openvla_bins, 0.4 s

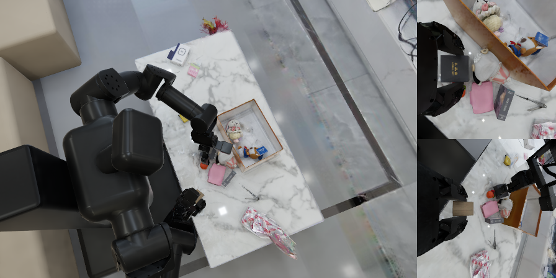R -52 263 1344, 36 -20 91, 78 60 -17, 42. L 16 70 1474, 16 33 93, -34 90 -26, 72. Camera 1457, 0 -28 -96

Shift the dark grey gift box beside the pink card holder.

128 128 128 128 128 128 109 70 139 95 129 124 113 202
